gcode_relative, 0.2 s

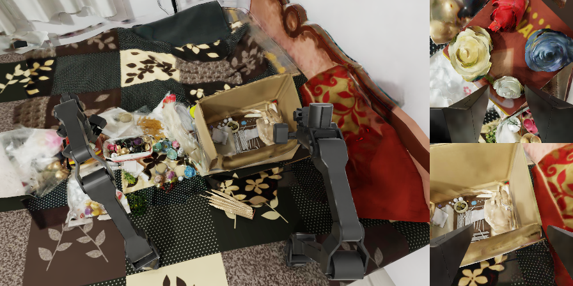R 353 -257 289, 75 -1 -66, -1 -100 1, 86. L 394 502 141, 6 22 -97, 94 -35 -2, 42. Camera -129 18 975, 53 0 -85, -2 -100 -1

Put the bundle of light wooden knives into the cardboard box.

T2 G91 G1 X-1.9 Y0.3 Z12.9 A0.5 B-0.3 C-1.6 S41.7
